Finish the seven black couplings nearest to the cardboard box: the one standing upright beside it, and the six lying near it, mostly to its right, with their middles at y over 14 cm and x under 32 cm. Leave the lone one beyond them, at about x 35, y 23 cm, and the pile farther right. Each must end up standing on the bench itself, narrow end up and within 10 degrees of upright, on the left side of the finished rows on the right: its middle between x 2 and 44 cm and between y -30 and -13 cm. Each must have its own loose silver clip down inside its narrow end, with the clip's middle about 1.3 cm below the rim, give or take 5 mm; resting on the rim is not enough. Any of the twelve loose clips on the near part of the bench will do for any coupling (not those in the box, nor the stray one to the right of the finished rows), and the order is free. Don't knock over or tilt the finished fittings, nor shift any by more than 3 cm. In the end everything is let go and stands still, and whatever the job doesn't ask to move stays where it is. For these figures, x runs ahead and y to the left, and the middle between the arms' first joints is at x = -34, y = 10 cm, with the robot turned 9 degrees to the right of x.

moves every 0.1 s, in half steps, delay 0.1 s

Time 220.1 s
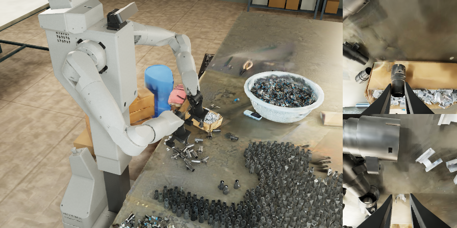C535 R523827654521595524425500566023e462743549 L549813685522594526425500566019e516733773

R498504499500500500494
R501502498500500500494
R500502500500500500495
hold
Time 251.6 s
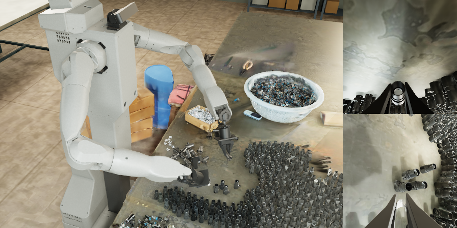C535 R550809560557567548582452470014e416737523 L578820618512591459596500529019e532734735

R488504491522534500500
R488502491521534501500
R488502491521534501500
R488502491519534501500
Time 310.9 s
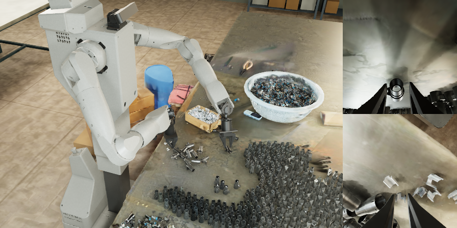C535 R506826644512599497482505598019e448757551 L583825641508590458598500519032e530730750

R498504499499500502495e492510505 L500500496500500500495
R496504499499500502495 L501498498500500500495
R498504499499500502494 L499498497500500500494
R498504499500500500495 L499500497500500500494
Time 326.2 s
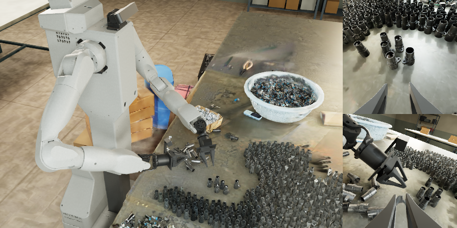C535 R524795588594514533535478409014e385741526 L555813592518551415402511486030e485781729

R511500487505516508500 L530492569517536489500
R513500488505516508500 L535490571519534490500
R513500488507516509500 L541492573519532488500
R513502488507516509500 L535492571519532490500
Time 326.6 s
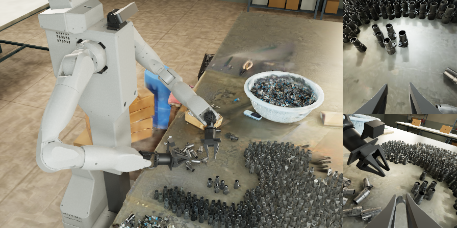C535 R527795585596518522525484405014e386743526 L557812604498559419402517514030e498772738

R513500488505516508500 L532492568519534490500
R513502488505516508500 L530492567519534490500
R513500488505516508500 L533492566519532490500e539460515
R514502486505516510500 L533490566519532490500e535462509
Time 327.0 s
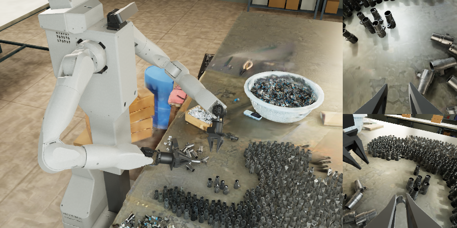C535 R529796582596524512514489402014e387745527 L561811617483569430410519540030e508763744

R514502486507516511500e504518512 L529494564520532493500
R516500487507514509500e504520512 L528494566520534493500
R513504488505516508500 L531492565521532491500
R505514491504514512500 L533490566521532491500
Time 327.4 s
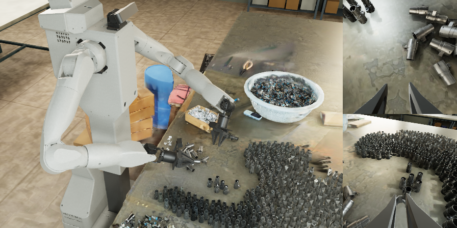C535 R533795578595530501504493400014e388747529 L565811630471579445424516563030e514756745

R509508488507514511500 L529490564522532491500
R512502485505516510500 L529492564522532491500
R513504483505516510500 L527490564522532491500
R512506490505514510500 L529492564522530493500
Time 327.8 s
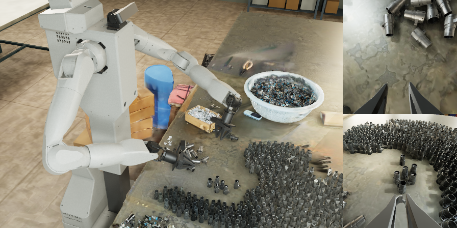C535 R533798575592538492493496400014e390750531 L570810643465587466442508581030e520749745

R512506485505514510500 L528492566522530493500
R513506482503516510500 L528492566524530492500
R513506482503516510500 L526492567524532492500
R513510483504514512500 L527492564524530492500e529452502
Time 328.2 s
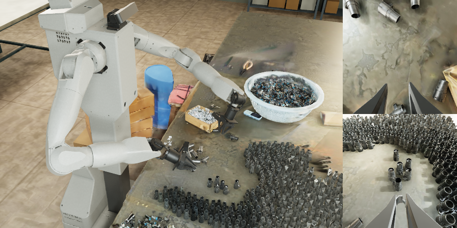C535 R535800573588545484483498402014e392753533 L574809657463592488462496592030e524743744

R513510483504514512500 L528494566524530492500e530446505
R518508486503512508500e516526521 L533490572526532493500
R521508491502508505500e514530525 L536484569524528492500
R513508499 L524488539515516495500e520460503
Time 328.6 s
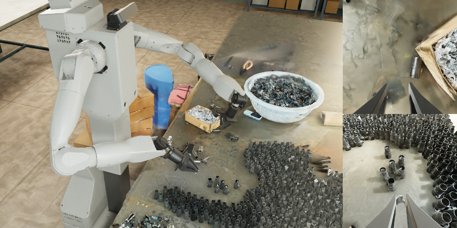C535 R538801569583551477474498403014e395757536 L578810670467594513483481597030e528736745

R505520504502504507500 L508508531511512498500e517462506
R509520499502506507500 L506514530510512497500
R510510495500506504500 L511504521506508496500
R520506499 L501514515e509476505
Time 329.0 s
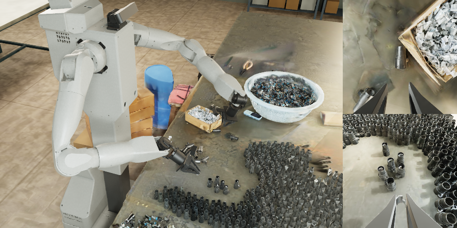C535 R539805569580555475471498404014e398760539 L580811677471593523491473596030e531730746

R526506499e513522522 L495522509e509476504
R520506497e507522522 L498510506
R516508504 L505500498
R507518509 L500510500
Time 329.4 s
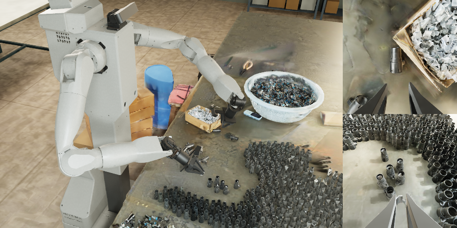C535 R544804569580554474470498405014e400764542 L579815679471592525492472596030e532728746

R512514502 L497514503
R511506500 L497510503
R511504500e503514516 L495512502
R513504499e504516519 L494516504e500498500
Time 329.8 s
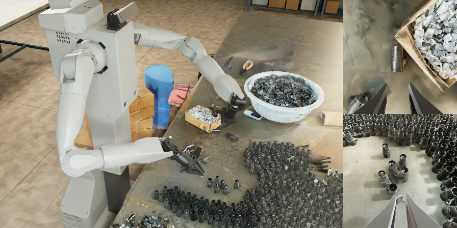C535 R544807570579555474470498404014e401765544 L580815679472593524492473596030e532728746

R515506499 L494518504e500500500
R504514506 L496510505
R501506503
L500500496
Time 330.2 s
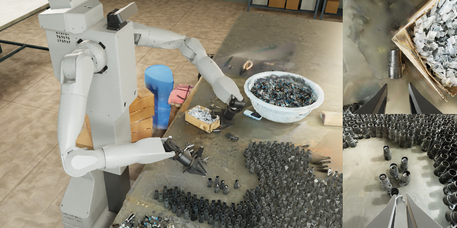C535 R547808570579555474470498405014e402767546 L578819681471592525492472596030e532728747

hold
R503500497
R503500497
hold
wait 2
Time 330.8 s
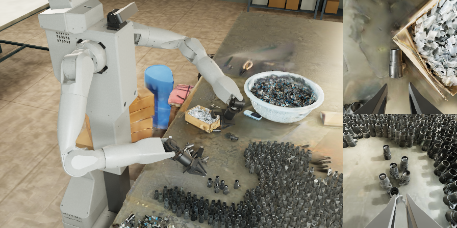C535 R547808570579555474470498405014e402767546 L578818680471593525492472596030e532728746

R506506500 L498510499
R513510501 L496520500
R519512501 L492528503
R521508501499500497500 L488532504500502500500
R521508501 L486532503
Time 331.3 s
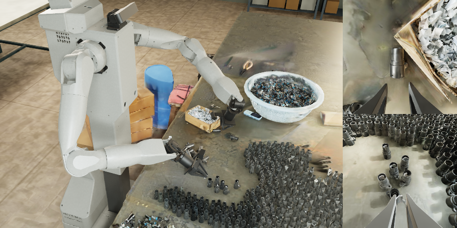C535 R549810570579555474470498405014e404769548 L579821680472593524491473596030e531729746

R521510501e509518522 L487530506
R521512501e510518525 L492520505
R519514505 L494510504
R511518511 L497502501502502501495
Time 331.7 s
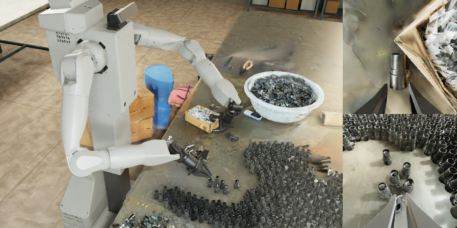C535 R553811569580554474470498405014e407771551 L577825681472593524491473596030e530731746

R511510504 L498502499502502501495
R511502504 L498502499500500500494e496510499
R512498502 L498502499500500500495e496510500
R509498504 L495504502
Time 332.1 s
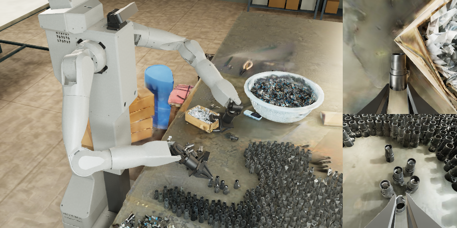C535 R554814571579555474470498405014e408772553 L577825681473593524492473596024e530731746

R509500505e501510513
R506504507e501510515
R504508506
R498512506 L499488502500500500495
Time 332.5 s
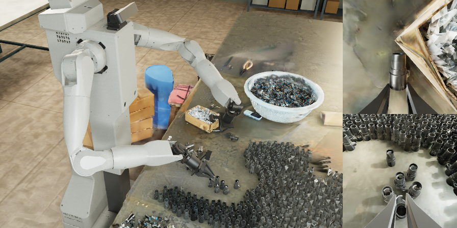C535 R557813571580554474470498405014e410773554 L577825681473593524492473596024e530732746

R497510503 L500480500500500500507
R496506500 L503474499
R496506500 L502482501
R496506500 L503482503
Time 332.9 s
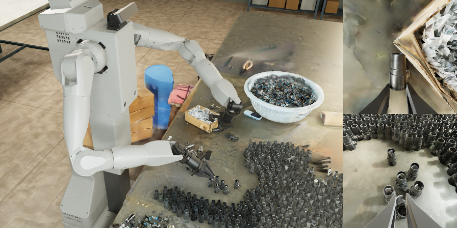C535 R557814572580554474470498405014e410774555 L576824681473593524493473596023e530731747

R496506500 L503482503
R496506500 L503478503
R497506501 L503478503
R497506501e494508511 L503478503
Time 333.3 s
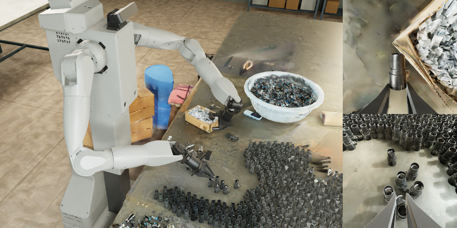C535 R557814572580553474470498405014e410774555 L576821681473593524493473596023e530730748

R497504501e494508511 L505484504
R497506503 L503490503
L504494501
L504496501
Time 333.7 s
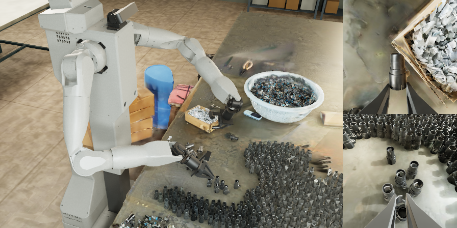C535 R556814571580554473470497405014e409774556 L576819681473593525493473596023e530730749

L504494501
L504494501
L504496501
L503498503
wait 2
R503490499 L506496485500486500500
R503482499 L510494467499472497500
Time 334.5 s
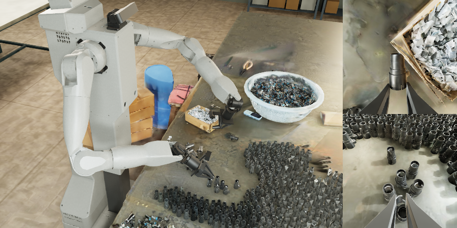C535 R556814572580554474470498405014e409775556 L576819681472593525491472596023e530729748

R503476499 L515498450499464497500
R506470496 L510504440496466499500
R494460493500500496500 L506508434496466500500
R480454490 L508508439496464499500
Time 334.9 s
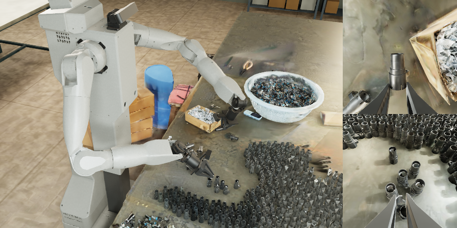C535 R556812573579555475471498404014e408774556 L580817675469593518468472590023e531730744

R457456484498500495500e449494487 L508512445498466499500e509502460
R434474483e430492488 L509512448497468501500e508500462
R441494493 L508506462498478499500
R439500496498500499500 L513502456498476499500
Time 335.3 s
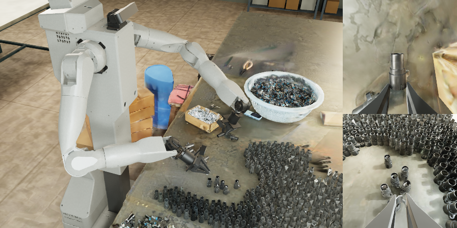C535 R548804570581553474471499404014e400773553 L581820666465593510448472581023e532732737

R440488488 L511504449497468501500
R459482489 L512516445497464501500
R477498487e473500503 L509520443497466501500
R504510495e497514518 L499532463499482502500
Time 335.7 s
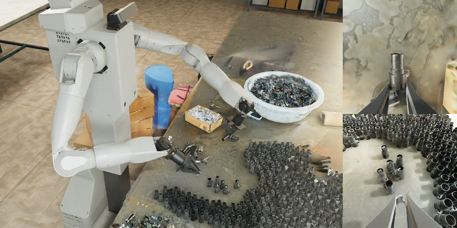C535 R539804568581553474471498404014e392770550 L585819659464593501431473567023e533733731

R520508503 L495538479
R524514509 L495526490
R529502502 L497514492
R530494499 L498504493498500499514
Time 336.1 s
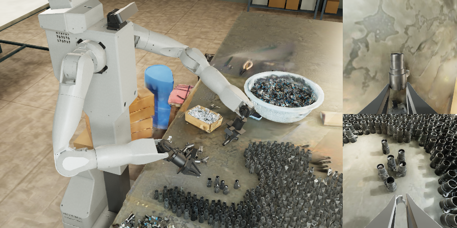C535 R540809570580554475471499404014e392773554 L585824655462593499428472563023e532736727

R530496499 L500504496498500499509e504492500
R520496499 L500504494e504492500
R511492500e505508510 L502500494
R505488498e501506509 L505482491504502489500
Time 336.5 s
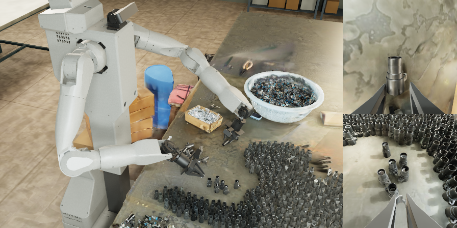C535 R544809570581554475471499404014e396774555 L583825656462592499428471563033e532735727

R504490495 L503470493512506481500
L493464485516508474500
L488468481518508470500
R501494498 L482478480518508470500
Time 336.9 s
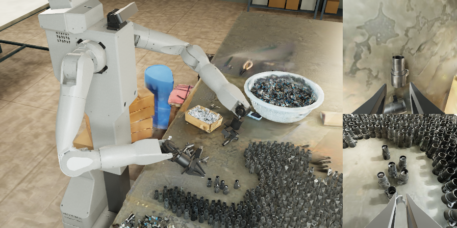C535 R545808569581553474470499404014e396775556 L584820653475597508426476563033e534731729

R501496498 L477486481518508470500e501496503
R501498498 L478488479516506468500e498504499
L469494480516506470500
L465498480515506471500
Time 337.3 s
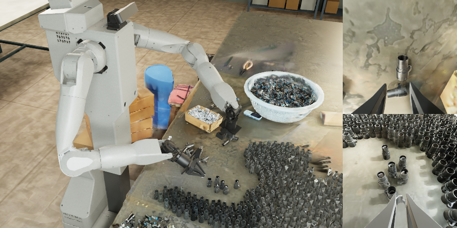C535 R545808569581553474470498404014e396775556 L582815649500598520424487564033e535729729

L471494480514506469500
L472494472512504468500e495514485
Re498506510 L476494472509504471500e492524482
Re498508512 L478504479505502481500
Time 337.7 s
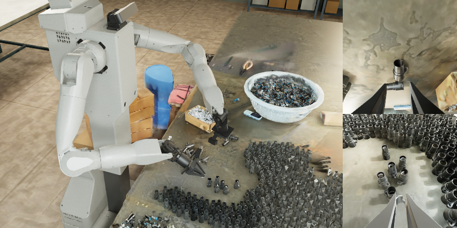C535 R545808569581552474470498405014e396775556 L579813645523593530424498565033e535729728

R499502504 L477526500506502496500
R498504506 L488528508
L498524510e485532507
L503520510e482536508
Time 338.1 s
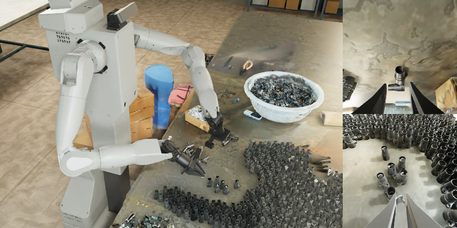C535 R545808569581552474470498405014e396776557 L576815643528591532425501566033e534732725

L494528511
L487536518
L491524514
L495510507
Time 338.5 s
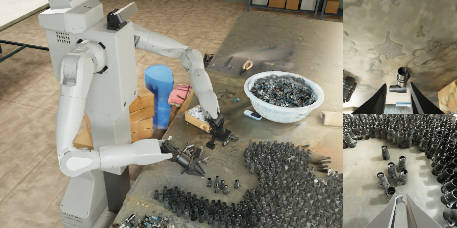C535 R545808569581552474470498405014e396776557 L576817644528591531424501565033e532736726

L496506505
L498506506
L499504504
hold
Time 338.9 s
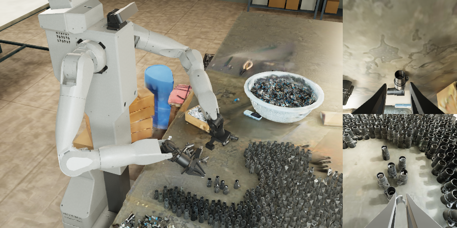C535 R545808569581552474470498405014e396776557 L576819644528591532424500565033e531737726

hold
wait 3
R507506503 L503510508
R517512506501502498500 L509516516
R523514507 L511524521
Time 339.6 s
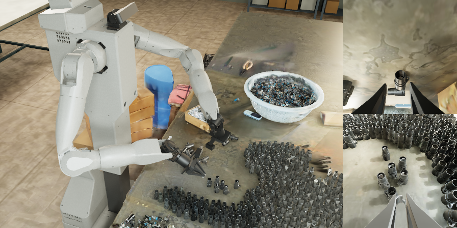C535 R545808569581552474470498405014e396776558 L577819645528591531425501566033e531737726

R524514505 L509530521500496500500
R525508501503500497500 L504534517e483530504
R526508499 L501536513e482532502
R523512500 L499524508
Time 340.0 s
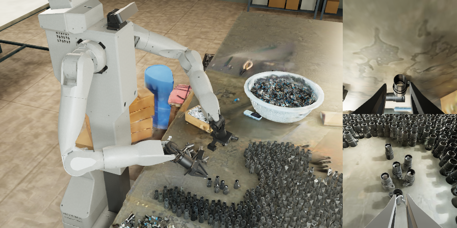C535 R549812571581552475470500405014e399778560 L579824648528591531424501565033e530739728

R523512500 L496512505
R520508503 L496502499502500501495
R516504502 L498500499500500500495
R513502501 L499500497500500500494
